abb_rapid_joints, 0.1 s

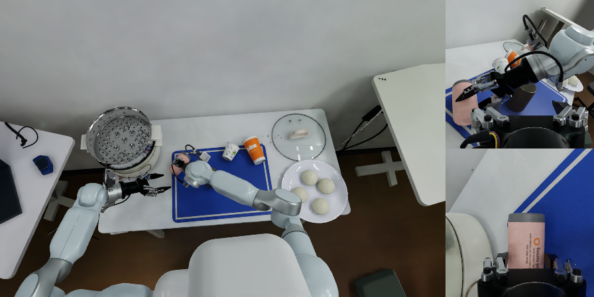R joints -14 85 -43 64 132 8 43, 581 176 47, 45 42 -79, -48 -63 -61, 59. L joints 44 -27 5 -84 -57 19 58, 456 208 189, 24 -88 -41, -79 -42 44, 89. Camera 66 -16 1313, 42 -2 -91, -9 -100 -1
T_ROB_R: MoveAbsJ [-13.8,84.6,-43.0,63.7,132.5,7.5,43.4], vmax, fine, tool0;
T_ROB_R: g_MoveTo 59.5;
T_ROB_L: MoveAbsJ [43.6,-27.1,5.2,-84.0,-57.1,19.1,58.3], vmax, fine, tool0;
T_ROB_L: g_MoveTo 89.2;

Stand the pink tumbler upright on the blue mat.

T_ROB_R: MoveAbsJ [-18.5,79.6,-45.3,76.9,130.1,14.6,46.4], vmax, fine, tool0;
T_ROB_R: g_MoveTo 48.2;
T_ROB_L: MoveAbsJ [37.4,-30.7,7.0,-81.0,-55.2,25.5,60.7], vmax, fine, tool0;
T_ROB_L: g_MoveTo 89.8;
